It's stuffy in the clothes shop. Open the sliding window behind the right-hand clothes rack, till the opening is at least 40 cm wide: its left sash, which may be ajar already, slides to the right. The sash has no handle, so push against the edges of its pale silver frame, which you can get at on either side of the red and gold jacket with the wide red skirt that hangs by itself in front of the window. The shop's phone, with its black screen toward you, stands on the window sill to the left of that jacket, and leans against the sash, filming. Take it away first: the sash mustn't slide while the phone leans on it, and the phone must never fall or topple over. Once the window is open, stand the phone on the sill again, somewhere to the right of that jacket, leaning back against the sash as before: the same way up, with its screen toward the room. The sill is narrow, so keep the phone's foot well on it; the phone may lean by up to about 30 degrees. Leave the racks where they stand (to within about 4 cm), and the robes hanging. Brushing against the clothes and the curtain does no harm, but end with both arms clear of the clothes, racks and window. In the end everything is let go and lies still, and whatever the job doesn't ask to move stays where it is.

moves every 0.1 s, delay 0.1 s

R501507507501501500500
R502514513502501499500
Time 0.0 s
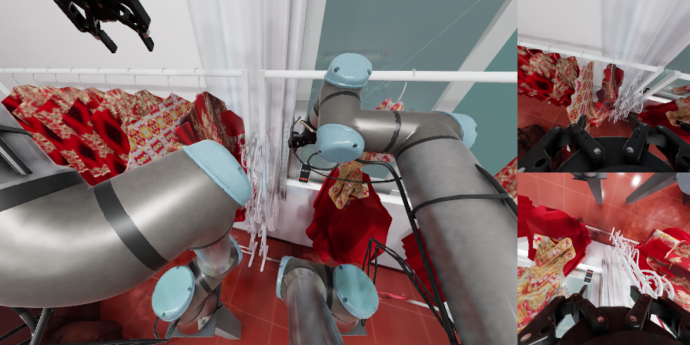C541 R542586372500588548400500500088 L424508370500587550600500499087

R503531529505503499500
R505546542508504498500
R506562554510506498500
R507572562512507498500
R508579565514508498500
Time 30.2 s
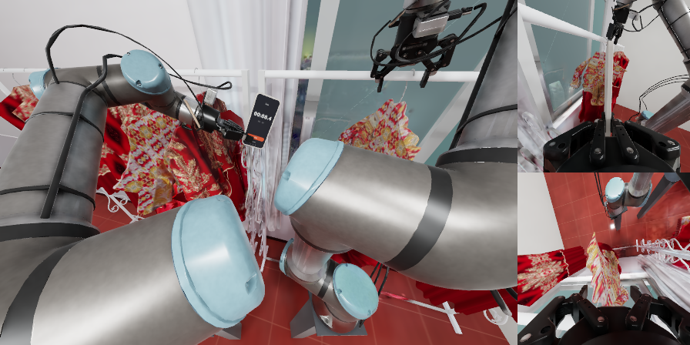C541 R596535372528596510412521543088 L493567366587549501510484402010

R392507532499497488500
R393517531504497486500
R406532519513496487500
R418544508520496488500
R443556497526496491500
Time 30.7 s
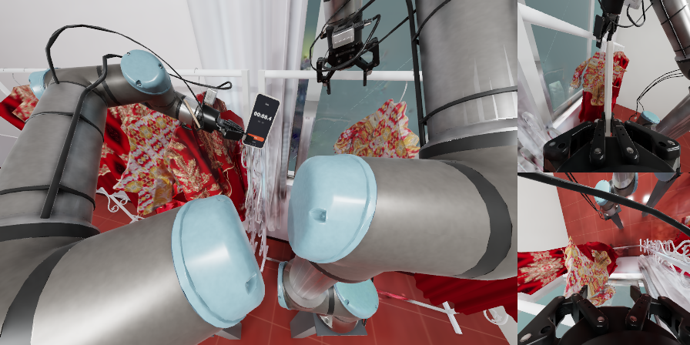C541 R565538381539591511414532540088 L493567366587549501510484402010

R463564489529496495500
R483572489530497498500
R497577491531497500500
R503582500530498501500
R505586507529498501500
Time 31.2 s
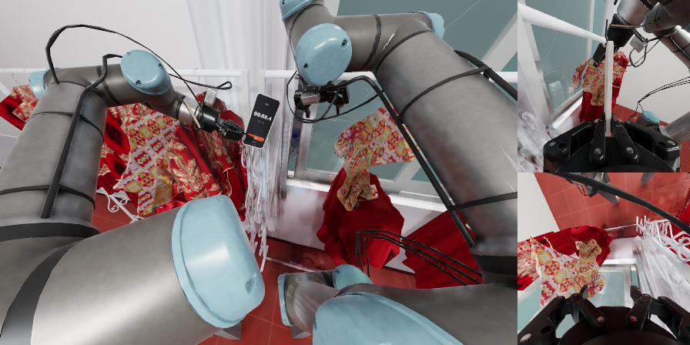C541 R554555380543583535414525545088 L493567366587549501510484402010

R503588517527498500500
R500589525525498500500
R497590532523499500500
R496590537521499500500
R496589541519499500500
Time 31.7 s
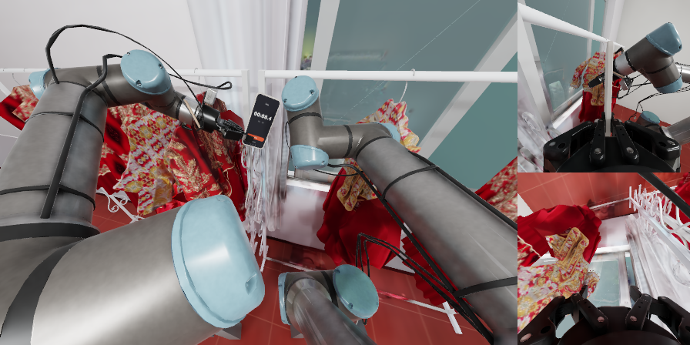C541 R554584386542569560413510549088 L493567366587549501510484402010

R496589544518499499500
R499587548516500499500
R502586552515500499500
R508586556514500499500
R512585560514500499500
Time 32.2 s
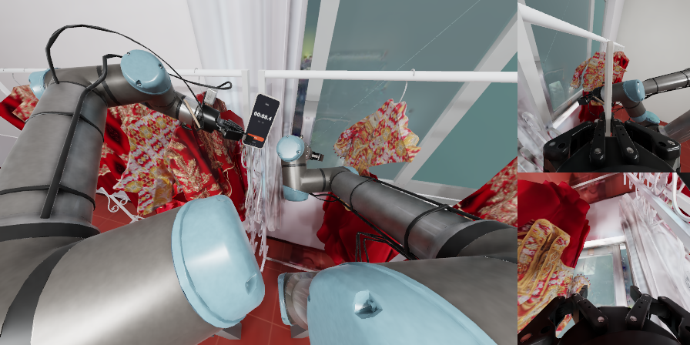C541 R553611401542556571413501549088 L493567366587549501510484402010

R518587562513499499500
R523587563513499499500
R527588564514499498500
R530588565514498498500
R530587566515498497500
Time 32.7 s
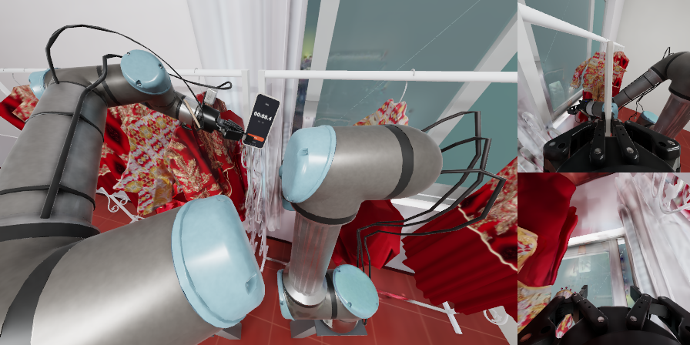C541 R559637421542545579413495549088 L493567366587549501510484402010

R530588567515498496500
R525587569516499494500
R521586571517500493500
R516580577516501492500
R513574583515502492500
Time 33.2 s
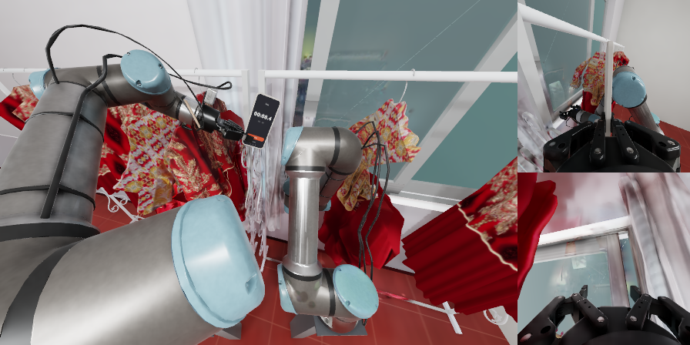C541 R567662442542530586412492546088 L493567366587549501510484402010

R513558587512502493500
R514544591509502494500
R515527579506502496500
R516516567503501498500
R512508546
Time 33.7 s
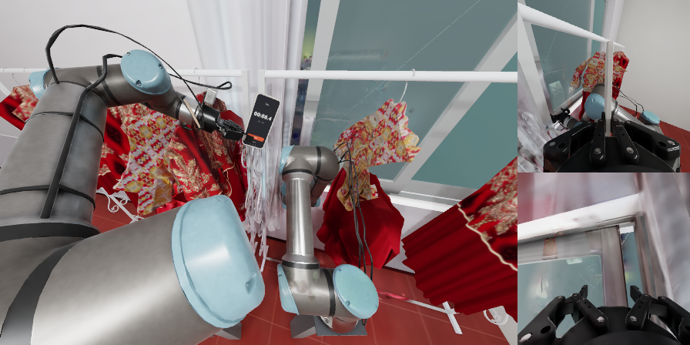C541 R571679468545517588412492547088 L493567366587549501510484402010

R509503528
R505501515
R503500507
R501500504
R501500502
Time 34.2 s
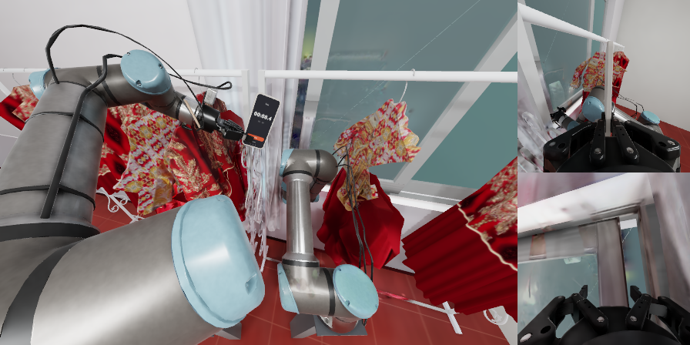C541 R573680477546516588412492547088 L493567366587549501510484402010

hold
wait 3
R500501509
R501501518
R503501527
R504501532
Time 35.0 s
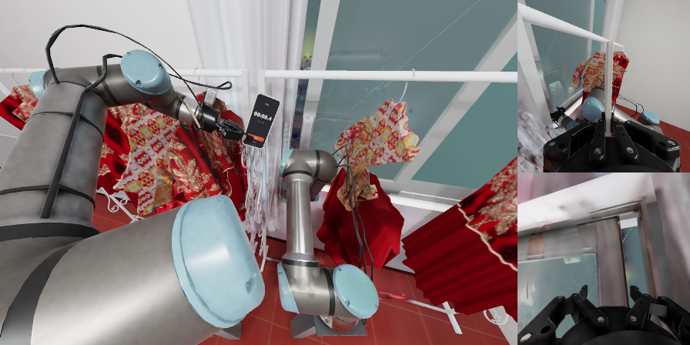C541 R574680479546516588412492547088 L493567366587549501510484402010

R506501528
R508500524
R509500516
R509500510
R509500506
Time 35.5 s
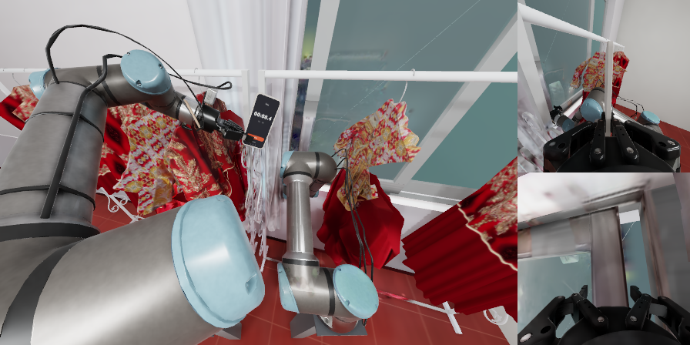C541 R575681487546516588412492547088 L493567366587549501510484402010

R509500503500501500500
R510500501501502501500
R511500499501503501500
R513501497501505502500
R517501494502508502500
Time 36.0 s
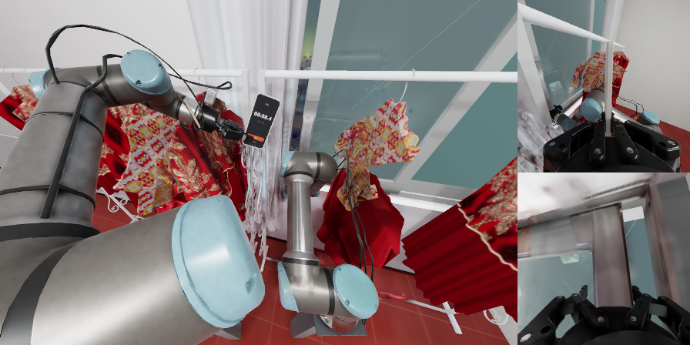C541 R577681488546516587412492548088 L493567366587549501510484402010

R523501491502511503500
R526501489502512504500
R530502486503515505500
R533502484504516505500
R538502481505519506500
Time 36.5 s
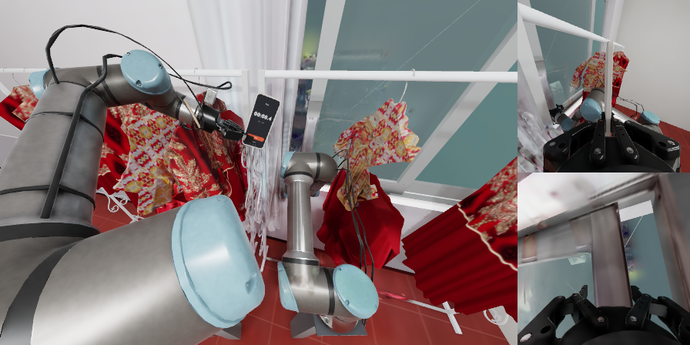C541 R583681486554516583418488556088 L493567366587549501510484402010

R542503478505522506500
R547503475506525507500
R550503473507528507500
R555504471509532508500
R558505469511535508500
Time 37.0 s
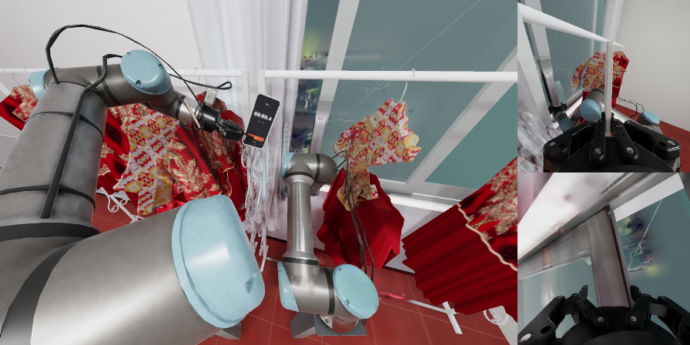C541 R595682480570516569434479572088 L493567366587549501510484402010

R560505468513539508500
R560506467514542507500
R560505468514540506500
R559504470513537505500
R561503472510529503500
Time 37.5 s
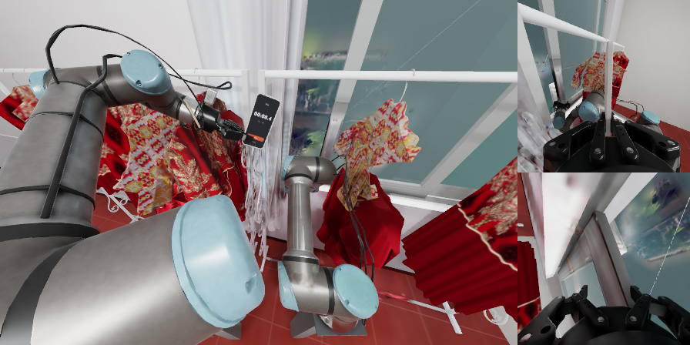C541 R613684471590516540468464588088 L493567366587549501510484402010

R563502473508522502500
R565501474506516501500
R566501475505513500500
R566501476504511500500
R566501476503510500500
